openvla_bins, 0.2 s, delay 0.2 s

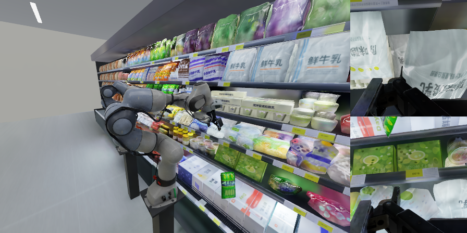R 273 82 887, 39 78 49, -56 -22 80, 88. L -70 -51 1512, 58 36 73, -68 -27 68, 73. Camera 993, 0 -96 -27

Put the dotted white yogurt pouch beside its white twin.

128 128 128 128 128 128 255 138 131 136 129 135 123 97
